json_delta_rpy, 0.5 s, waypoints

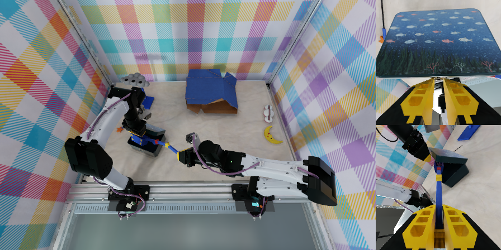R 136 45 181, 31 84 -43, 52 -54 -66, 11. L 247 251 172, -12 6 -99, -39 -92 -1, 16. Camera -109 0 850, 51 1 -86, 0 -100 -2

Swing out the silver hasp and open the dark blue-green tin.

{"right": {"position": {"x": 6.9, "y": 0.1, "z": -6.5}, "rotation": {"roll": 14.2, "pitch": 23.3, "yaw": -2.2}, "grip": 0.00}, "left": {"position": {"x": -0.2, "y": -0.1, "z": 0.2}, "rotation": {"roll": -0.1, "pitch": 0.0, "yaw": -0.1}, "grip": 0.12}}
